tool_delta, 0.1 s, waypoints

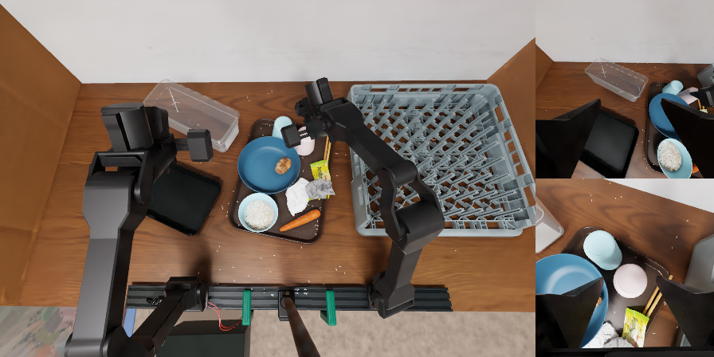R 109 686 410, -16 89 42, 94 0 35, 78. L -215 491 285, 0 66 75, 100 -1 1, 86. Camera 798, -2 94 35, 100 2 0

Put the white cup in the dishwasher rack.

R495500524500500501499 L500500500500500500500
